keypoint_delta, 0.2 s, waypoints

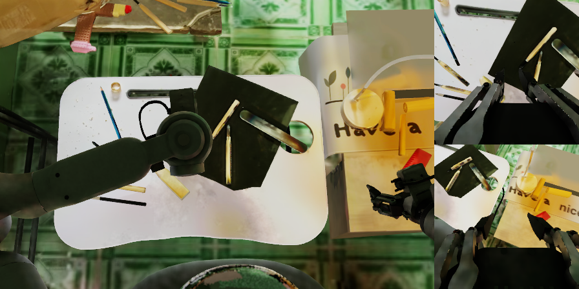R 340 1080 209, -23 82 53, 92 1 38, 69. L -58 1151 311, -1 97 24, 100 -1 9, 28. Camera 1220, 0 97 25, 100 0 0

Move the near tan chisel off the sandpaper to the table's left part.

R500500500496500498504500502 L555500488507502484497502491
